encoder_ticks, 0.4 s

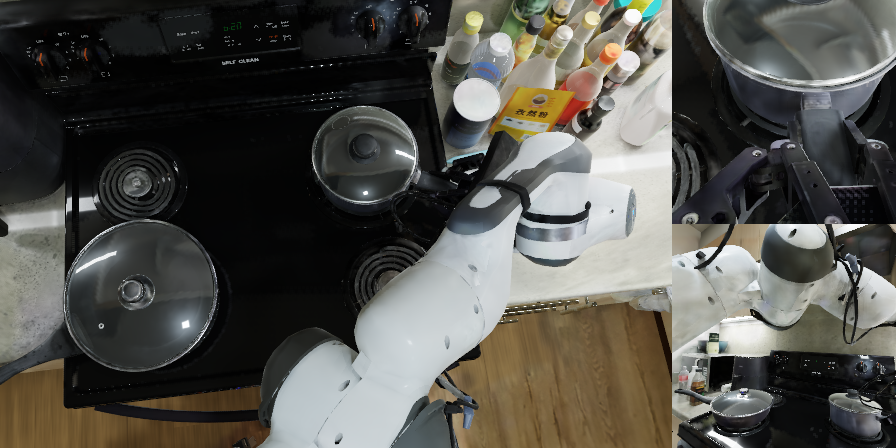R joints -36 48 -29 -79 69 90 50, 528 -451 79, 52 58 -63, 75 -67 0, 34. Camera 249 -195 1044, 25 -7 -96, -27 -96 0
1636,2598,1717,1152,2829,3075,2619,34

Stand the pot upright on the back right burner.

1639,2605,1716,1151,2824,3091,2622,70
